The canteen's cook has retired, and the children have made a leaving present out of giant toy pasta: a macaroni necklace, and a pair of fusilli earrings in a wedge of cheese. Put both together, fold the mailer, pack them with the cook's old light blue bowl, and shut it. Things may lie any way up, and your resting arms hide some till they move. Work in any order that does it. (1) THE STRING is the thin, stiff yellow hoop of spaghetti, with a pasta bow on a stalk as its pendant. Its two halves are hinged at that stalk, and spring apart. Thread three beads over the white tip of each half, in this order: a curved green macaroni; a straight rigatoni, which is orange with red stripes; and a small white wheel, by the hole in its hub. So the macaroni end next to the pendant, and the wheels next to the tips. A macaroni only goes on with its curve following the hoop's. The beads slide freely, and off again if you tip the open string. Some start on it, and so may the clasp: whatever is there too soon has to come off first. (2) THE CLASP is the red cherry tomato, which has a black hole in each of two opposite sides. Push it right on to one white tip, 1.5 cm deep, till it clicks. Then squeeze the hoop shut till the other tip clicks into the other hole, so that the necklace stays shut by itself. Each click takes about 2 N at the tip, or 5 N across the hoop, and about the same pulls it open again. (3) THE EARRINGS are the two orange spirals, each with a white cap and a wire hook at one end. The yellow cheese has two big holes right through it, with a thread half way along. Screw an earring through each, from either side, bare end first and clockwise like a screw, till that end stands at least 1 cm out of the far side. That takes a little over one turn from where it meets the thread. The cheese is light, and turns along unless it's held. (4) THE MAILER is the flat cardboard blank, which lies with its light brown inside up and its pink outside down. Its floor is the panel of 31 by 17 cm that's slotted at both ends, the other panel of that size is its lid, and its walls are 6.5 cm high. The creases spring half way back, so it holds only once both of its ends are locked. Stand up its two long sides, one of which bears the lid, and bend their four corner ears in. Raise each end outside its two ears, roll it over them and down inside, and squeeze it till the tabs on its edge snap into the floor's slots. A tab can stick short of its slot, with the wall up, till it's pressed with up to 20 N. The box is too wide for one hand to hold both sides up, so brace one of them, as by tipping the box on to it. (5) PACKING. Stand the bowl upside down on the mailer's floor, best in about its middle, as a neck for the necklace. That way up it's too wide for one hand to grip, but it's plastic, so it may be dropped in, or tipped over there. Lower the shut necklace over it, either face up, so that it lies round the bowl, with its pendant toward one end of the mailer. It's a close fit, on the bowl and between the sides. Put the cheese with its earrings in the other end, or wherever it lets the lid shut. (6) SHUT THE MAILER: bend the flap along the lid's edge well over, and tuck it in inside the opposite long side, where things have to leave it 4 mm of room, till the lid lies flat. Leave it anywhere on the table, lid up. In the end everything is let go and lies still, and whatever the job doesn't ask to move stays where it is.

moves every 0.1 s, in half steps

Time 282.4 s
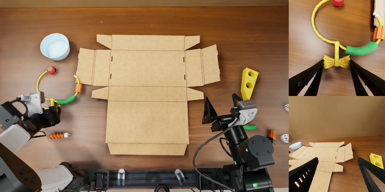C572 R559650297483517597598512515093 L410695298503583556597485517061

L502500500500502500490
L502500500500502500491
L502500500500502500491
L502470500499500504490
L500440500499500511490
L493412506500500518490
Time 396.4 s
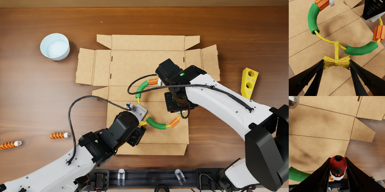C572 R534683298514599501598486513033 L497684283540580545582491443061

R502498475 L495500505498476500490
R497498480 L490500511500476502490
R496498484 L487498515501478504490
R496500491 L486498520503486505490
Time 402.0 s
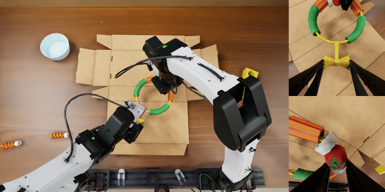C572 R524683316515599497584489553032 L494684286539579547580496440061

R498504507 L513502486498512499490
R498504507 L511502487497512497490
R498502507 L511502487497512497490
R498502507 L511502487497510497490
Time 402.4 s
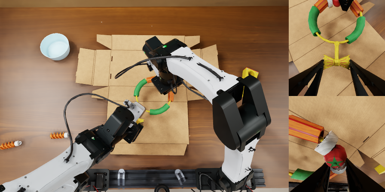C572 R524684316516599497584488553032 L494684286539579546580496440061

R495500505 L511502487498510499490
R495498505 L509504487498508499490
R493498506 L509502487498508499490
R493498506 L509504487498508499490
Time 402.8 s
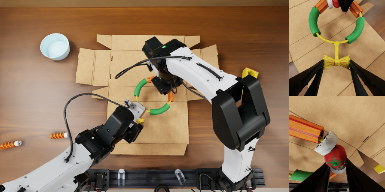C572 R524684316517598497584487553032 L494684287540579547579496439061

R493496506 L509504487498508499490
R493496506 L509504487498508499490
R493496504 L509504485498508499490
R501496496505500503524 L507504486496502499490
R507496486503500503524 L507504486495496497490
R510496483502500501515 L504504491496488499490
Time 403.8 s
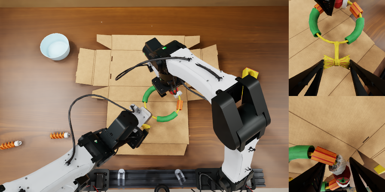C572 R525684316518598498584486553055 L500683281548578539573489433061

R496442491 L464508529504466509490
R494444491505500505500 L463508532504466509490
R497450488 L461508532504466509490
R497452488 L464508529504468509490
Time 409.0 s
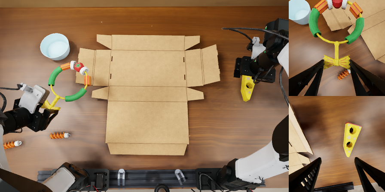C572 R595672323507600505597494478079 L419669294529583547588496453060

R567510529509516502500 L453490518510508498490
R571510530509516502500 L445492520512506497490
R588514532509522502500 L429498522510504498490
R570514526507516502500 L453496518510506498490
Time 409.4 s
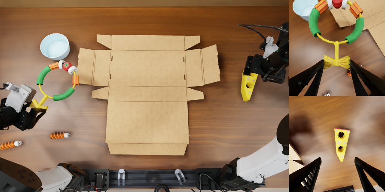C572 R603673325506600507595496470079 L409671295529583548588496453060

R543508522506508501500 L453498520510506498490
R523502519 L446500522510504498490
R517498520 L429506522510502498490
R517498520 L451502518510504498490
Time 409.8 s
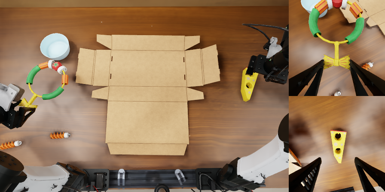C572 R607674325506600507594497466079 L397674297528583548588498453060

R519500520 L453506518510504498490
R519500520 L446512522510504498490
R515502513 L433520523507502496490
R510502506 L455512517507502496490
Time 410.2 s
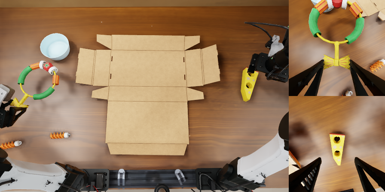C572 R608674327506599509594497466079 L388677298527583548588499452060

R505500503 L457516517507502496490
L451524518510502498490
L443536520507500496490
L459528516507500496490
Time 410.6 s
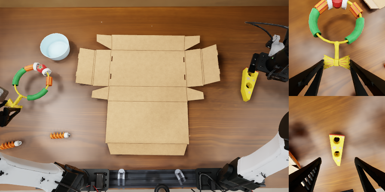C572 R609674327506599510594497466079 L378684299527583548588498453061

L475526516508502498490
L485524516510502498490
L491528515507502496490
L495524512507500494490
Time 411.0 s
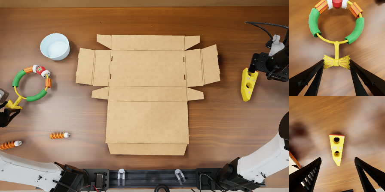C572 R609674327506599510594497466079 L374690300527583549588500452061

L497518513507500496490
L497512511507500496490
L500512510507500494490
L502512510506500492490
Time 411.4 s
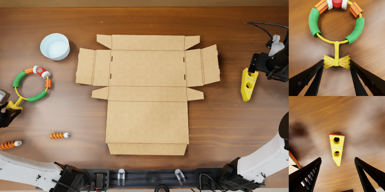C572 R609674327506599510594497466079 L373694300526583549588500453061

L502512510507500494490
L501512512507500494490
L503506512507502494490
L506504509505502495490
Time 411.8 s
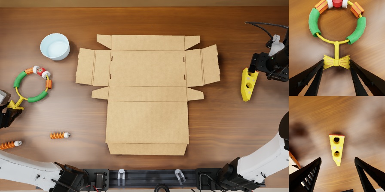C572 R609674327506599510594497466079 L373695301527582550588500453061

L504500507505502495490
L504500507
L504500507
L503500505
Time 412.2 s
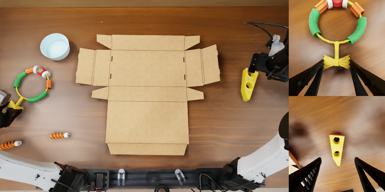C572 R609674327506599510594497466079 L373696301527582551588501452061

L503498505
L503498503
L503496503
L502498501
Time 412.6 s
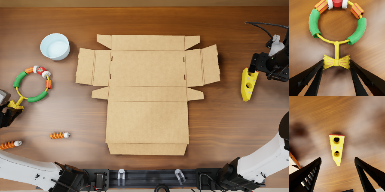C572 R609674327506599510594497466079 L373696301528581551588500452061

hold
hold
hold
hold
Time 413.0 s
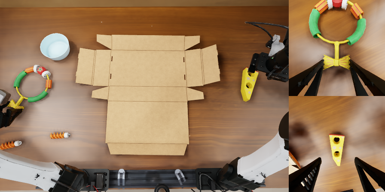C572 R609674327506599510594497466079 L373696302528581552588500452061

hold
hold
hold
hold
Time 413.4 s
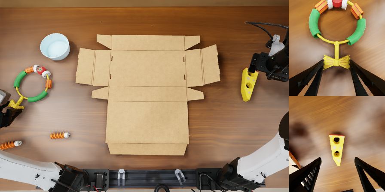C572 R609674327506599510594497466079 L373696302528581552588500452061

hold
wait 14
L500498500498500500518
L500500500498500500518
L500500500499500502512
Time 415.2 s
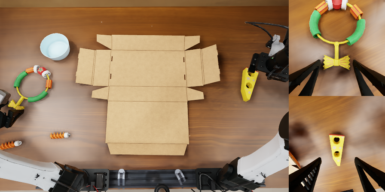C572 R609674327506599510594497466079 L373695302529581552588500452077

hold
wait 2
L494480485
L487460472
L475440465
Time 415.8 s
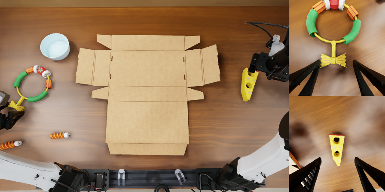C572 R609674327506599510594497466079 L374694299532580550588494453077

L460426464504500509500
L466438479505502513500
L476458494506502515500
L488474501503502512500
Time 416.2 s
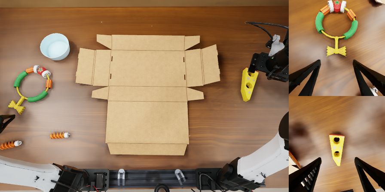C572 R609674327506599510594497466079 L370688295530580552589496454077

L492478502502502510500
L494478501502502508500
L494478499502502508500
L494482501502502508500
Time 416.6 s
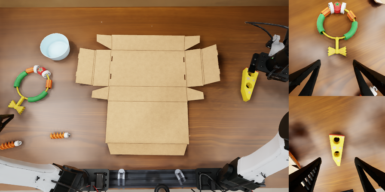C572 R609674327506599510594497466079 L370686295529580552588499453077

L496490499
hold
hold
hold
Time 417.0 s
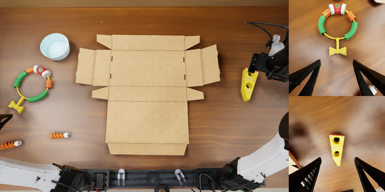C572 R609674327506599510594497466079 L369685295528581552588500453077

R500530500495500503500
R500556500489500505500
R500572498485500506500
R499552496489500505500
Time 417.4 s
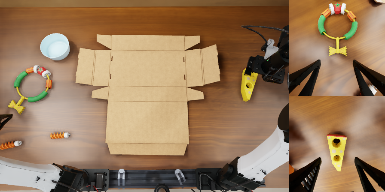C572 R609683327504600504594498466079 L369685295528581552588500453077

R500538498493500504500
R500532500
R500536498495500503500
R497534495493500504500
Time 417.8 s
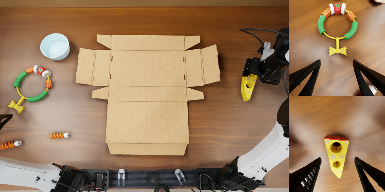C572 R609687328503600502594498466079 L369685295528581552588500453077

R496530493493500504500
R497524495
R498520499
R497520495497500503500
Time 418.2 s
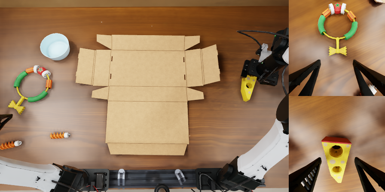C572 R609691328502600501594498466079 L369685295528581552588500453077

R496526491493500504500
R496524491493500504500
R496514493
R497504497
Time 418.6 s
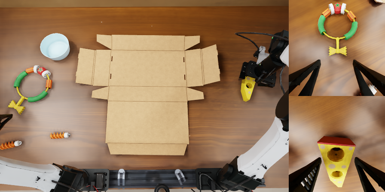C572 R609694327501600498594498466079 L369685295528581552588500453077

hold
hold
hold
R498500499500500500460
R500500498500500500460
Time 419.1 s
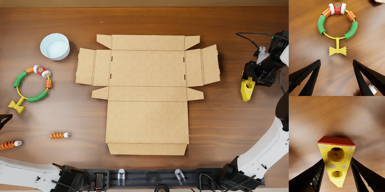C572 R609694328501600498594498466052 L369685295528581552588500453077

R498478499504502509480
R499456496511504518493
R500454502519506528493
R500454510529506536493
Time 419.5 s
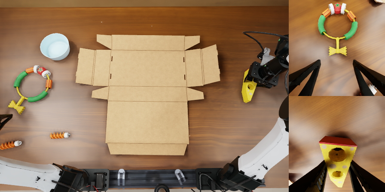C572 R610693326490600500592509461045 L369685295528581552588500453077

R496456516536504538490
R490458517539502542490
R484462512540502544504
R480468509538502544500
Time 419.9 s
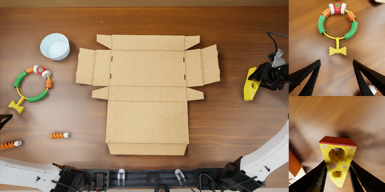C572 R612691327470594516584534458045 L369685295528581552588500453077

R479472505538502546490
R477474506538500546490
R476480504537500549504
R476488502535500549500
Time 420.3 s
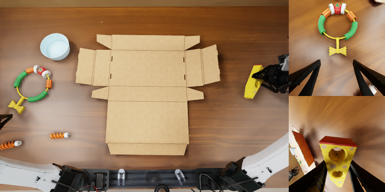C572 R613687327455583532574555462045 L369685295528581552588500453077

R473496500533502552500
R475494500533502552490
R475500500529502542490
R478504501524500531504
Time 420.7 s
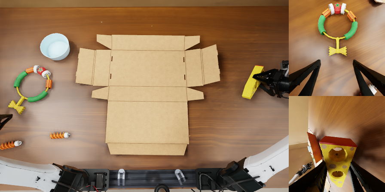C572 R612688327438564545557576469045 L369685295528581552588500453077

R478506501520498522500
R479510499515498519500
R483514496513500518490
R486518495512500516490
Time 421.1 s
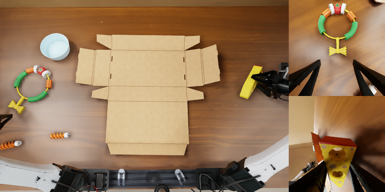C572 R611690328434556549550582473045 L369685295528581552588500453077

R486512495509500512504
R486506495506498509500
R486502495506498507490
R486502495505498505490
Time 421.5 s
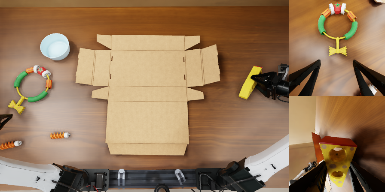C572 R611691328433554550548584475045 L369685295528581552588500453077

R489502497505500505504
R488502495505500505500
R490502494503500503490
R493502496
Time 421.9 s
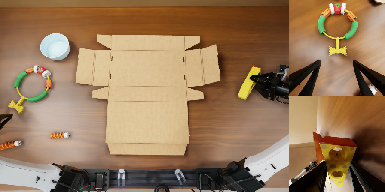C572 R610691328431551552546586476045 L369685295528581552588500453077

R498502499500500500504
hold
R500502498498500500490
hold
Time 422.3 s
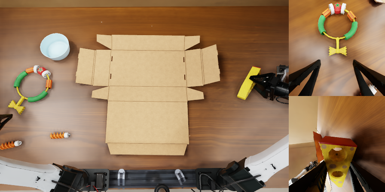C572 R610691328431551552546586477045 L369685295528581552588500453077

R498498500500500498514 L505496495502484501500
R497494503500498498513 L510490489507468502500
R513478486498500499508 L517482484508454500494
R536472471495498495500 L514474482512448497494
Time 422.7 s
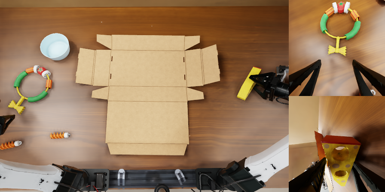C572 R609690327430549552543587476056 L371686294518581556592506462075

R547462474491500480500 L516478482513444493494
R553456489493500463500 L518484483512444491500
R531456501485502454500 L520486483512442489495
R518450508480504451500 L518488481514442488500
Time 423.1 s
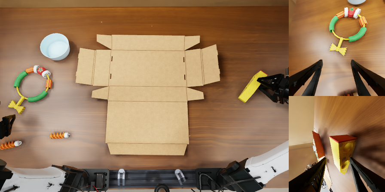C572 R615686323438561550553579470056 L373683291496575566599513491067

R506458507473508455505 L517492477512442489494
R493472506467508459505 L515496476512440489500
R495476503465510459500 L514498474510440489495
R498474500467514459500 L512500472510440489500
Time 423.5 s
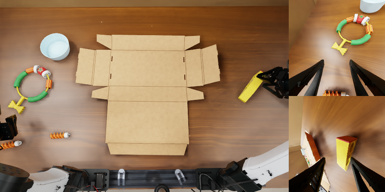C572 R614682324450576542566565461060 L375681288479570568598514515061

R502470501469514456500 L512502472510440489495
R504468501468514454500 L510504473510438491500
R507470502470514454505 L512506474510440491500
R509466504472516451505 L510508473510440491500
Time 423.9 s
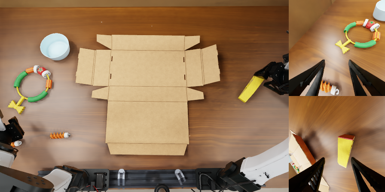C572 R612681324470591529576541449064 L378680284458565564588512546057

R514460505473516449500 L507508471511438493500
R516452508475516448500 L507508471511438495500
R520446514477516448500 L506508468511436495500
R523440517480516445500 L504508464511434495500
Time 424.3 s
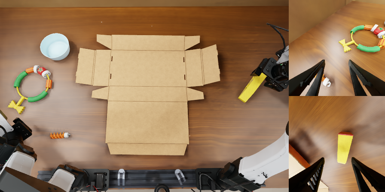C572 R610679324489598514580517442065 L381680282443561555573509567057

R524446515489512455500 L501506463510434498500
R526454512496510468500 L501504461510432500500
R527460508501510479500 L500502459511432501500
R521460511504506484500 L497502455514430505500
